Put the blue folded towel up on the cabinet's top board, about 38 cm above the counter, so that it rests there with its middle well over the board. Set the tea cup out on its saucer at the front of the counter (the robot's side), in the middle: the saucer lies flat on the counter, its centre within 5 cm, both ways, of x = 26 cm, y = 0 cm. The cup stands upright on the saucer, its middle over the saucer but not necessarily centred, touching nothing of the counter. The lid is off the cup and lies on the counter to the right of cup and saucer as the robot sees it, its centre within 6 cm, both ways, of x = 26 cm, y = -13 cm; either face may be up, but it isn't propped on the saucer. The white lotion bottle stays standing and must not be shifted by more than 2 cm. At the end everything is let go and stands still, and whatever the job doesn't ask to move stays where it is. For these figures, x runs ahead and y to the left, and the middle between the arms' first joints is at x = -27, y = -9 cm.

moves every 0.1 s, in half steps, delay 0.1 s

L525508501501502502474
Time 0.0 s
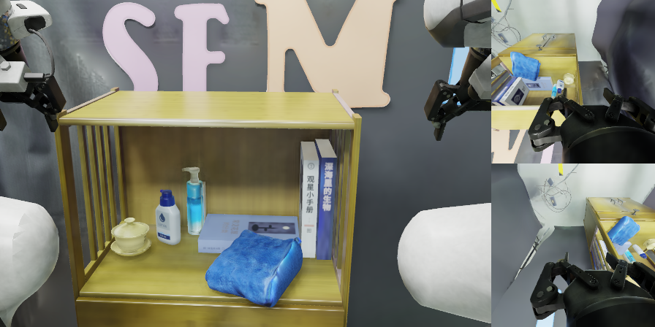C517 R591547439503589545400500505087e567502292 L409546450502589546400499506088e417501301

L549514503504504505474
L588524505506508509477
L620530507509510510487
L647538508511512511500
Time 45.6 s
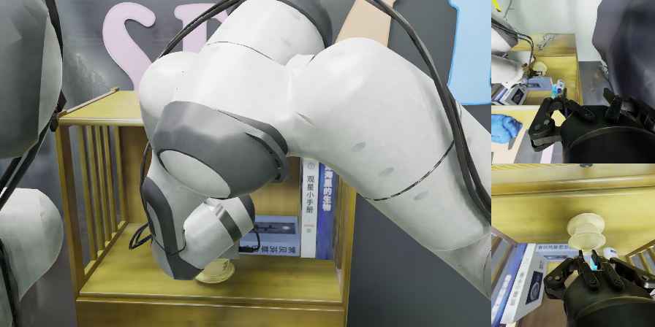C517 R484619494508573567401501511026e503513360 L409546450502589546400499505088e450502308

hold
R502486499
R502472499
R520466499
R536468494
R565480488
R587488485494496502490
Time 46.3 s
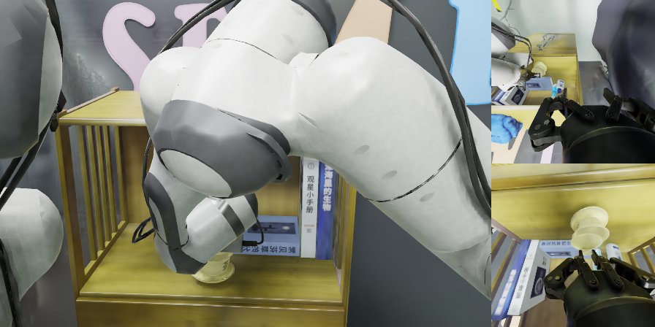C517 R489615495510572568401501514026e504512359 L409546450502589546400499505088e450502308

R605492482497494503490
R615494479495492504490
R609510481495490504490
R596528480495488504490
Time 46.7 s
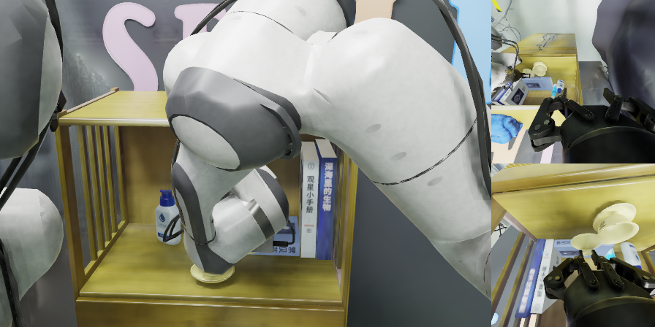C517 R504615494512572568401502516026e507507362 L409546450502589546400499505088e450502308

R562552483495488505490
R532570487495488505490
R506568492497488505490
R493560498499490504490
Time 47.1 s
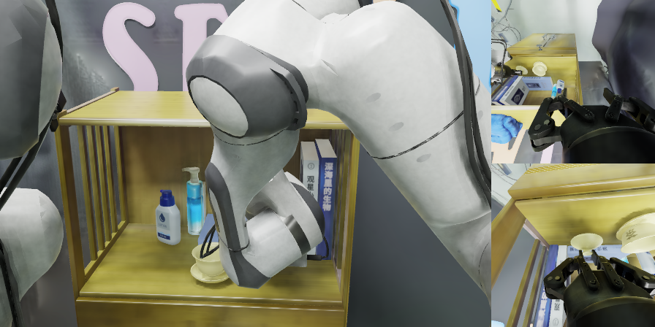C517 R518624491511574566401501515026e511505371 L409546450502589546400499505088e450502308

R486546504501492504490
R483536507502492501490
R480530512503492503490
R479526514503494503490
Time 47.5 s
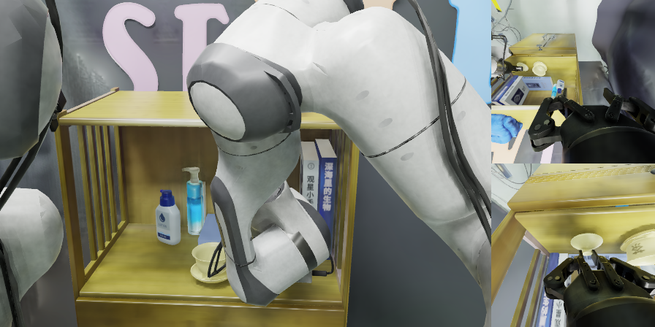C517 R518631489510575566401502513026e510508376 L409546450502589546400499505088e450502308

R481518515503494503490
R481510515504494505490
R481504515504494505490
R481502513504494505490
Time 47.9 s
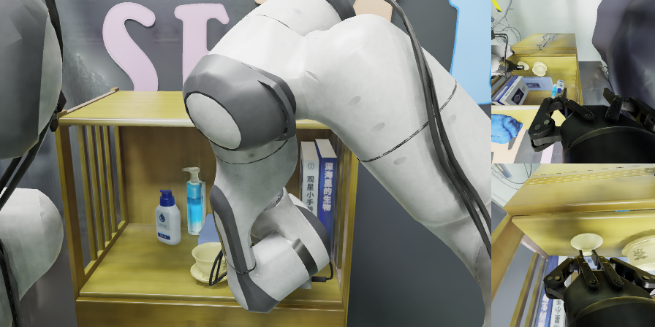C517 R518633490511575566401502513026e509509377 L409546450502589546400499505088e450502308

R481500513504494505490
R480500512504494505490
R484500511
R492500508
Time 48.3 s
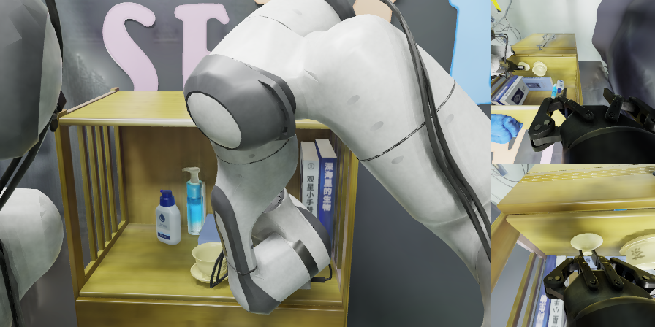C517 R517633491508574567401501511026e510510378 L409546450502589546400499505088e450502308

R495500504500500500520
R496500501500500500520
R498500499500500500520
R499500498500500500512
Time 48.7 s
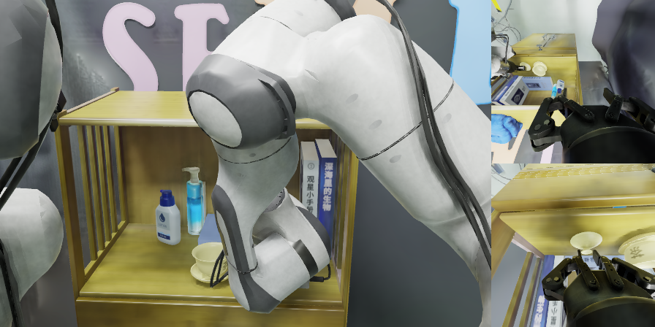C517 R516633492507574567401500511043e510510379 L409546450502589546400499505088e450502308

hold
hold
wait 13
R499484482
R497466468
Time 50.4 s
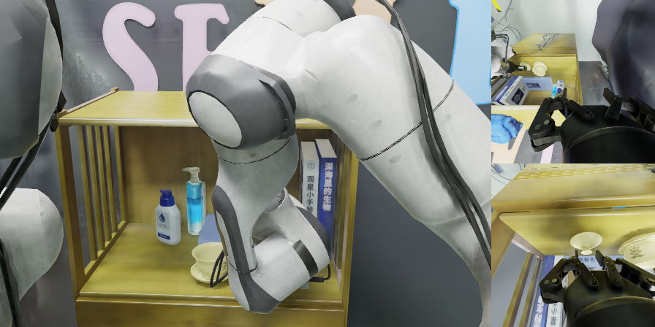C517 R516633491507574567401500511046e510509377 L409546450502589546400499505088e450502308

R493440442
R489420420496502501500
R484414396482502503500
R484420380470502504500
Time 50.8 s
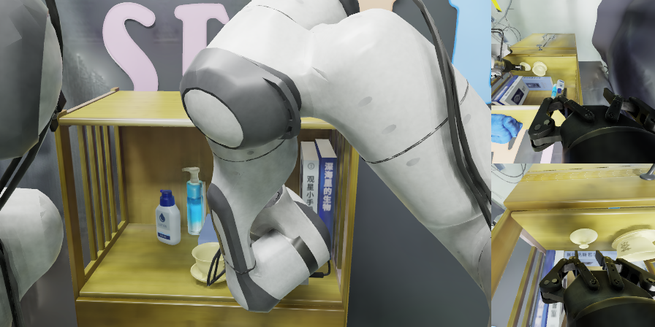C517 R514623485508572569401501511046e511504367 L409546450502589546400499505088e450502308

R486436388466500505500
R491454397466498505500
R501480427472498505500
R506498453480498503500
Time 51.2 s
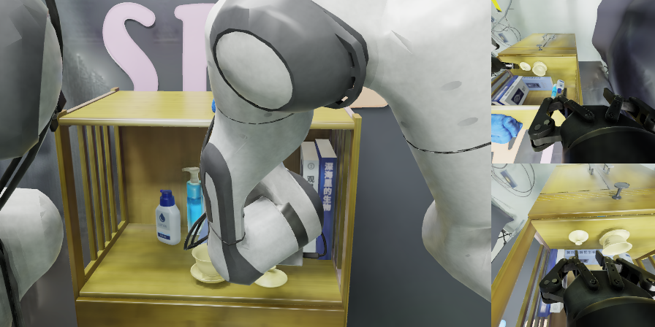C517 R510613472507579561401500512046e519494353 L409546450502589546400499505088e450502308

R510506475486498502500
R510508485489498499500
R509506489491498498500
R506506490491498498500
